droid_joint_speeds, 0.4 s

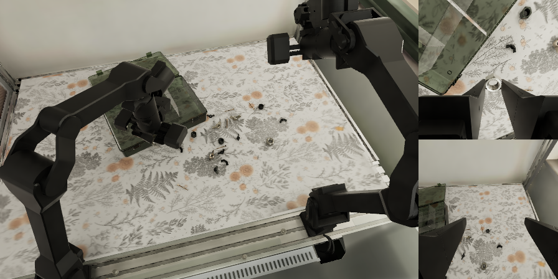R joints -2 71 76 -46 0 1, 353 -315 294, 76 -2 -65, -3 -100 -1, 86. L joints -39 115 94 -70 0 -4, 297 69 87, 0 0 -100, -57 -82 0, 19. Camera -119 7 716, 52 -12 -84, -23 -97 0

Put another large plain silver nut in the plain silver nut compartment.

[0.00, 0.00, 0.00, 0.00, 0.00, 0.00, 0.00, 0.65, 0.41, 0.58, -0.16, 0.00, -0.85, 1.00]
